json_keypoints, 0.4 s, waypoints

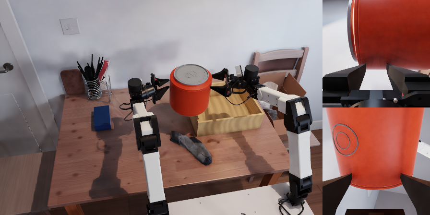R 512 -52 293, 26 97 -1, -97 26 2, 88. L 547 161 283, 38 -93 0, -2 -1 -100, 40. Camera -455 370 1113, 71 -13 -69, -18 -98 0
{"right": {"points": [480.8, -168.2, 294.6, 563.8, -66.2, 292.1, 459.6, -38.4, 294.3]}, "left": {"points": [501.7, 272.2, 283.0, 546.6, 161.0, 252.8, 548.0, 161.4, 312.4]}}

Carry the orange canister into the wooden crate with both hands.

{"right": {"points": [468.2, -198.8, 306.8, 540.4, -88.9, 311.1, 434.1, -71.7, 305.8]}, "left": {"points": [503.4, 191.6, 297.6, 525.3, 73.2, 270.5, 522.8, 73.5, 327.9]}}
